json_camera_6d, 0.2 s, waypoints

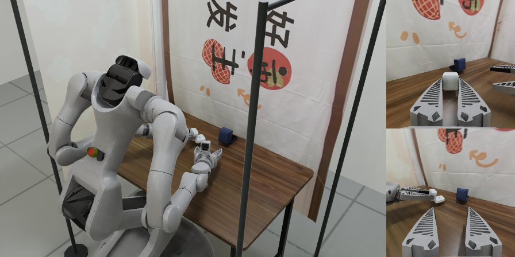R 75 102 1930, 15 -25 96, 99 8 -13, 100. L -11 28 2040, 87 9 48, 37 53 -76, 49. Camera 1244, 0 -83 -56
{"right": {"position": [0.075, 0.102, 1.930], "rotation": [0.043, -0.964, -0.262, 0.988, 0.080, -0.130], "gripper": 0.100}, "left": {"position": [-0.011, 0.028, 2.040], "rotation": [0.323, -0.840, -0.435, 0.366, 0.535, -0.762], "gripper": 0.049}}

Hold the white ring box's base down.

{"right": {"position": [0.116, 0.111, 1.884], "rotation": [0.112, -0.961, -0.251, 0.952, 0.176, -0.250], "gripper": 0.101}, "left": {"position": [0.020, 0.015, 2.059], "rotation": [0.281, -0.875, -0.394, 0.514, 0.484, -0.708], "gripper": 0.047}}
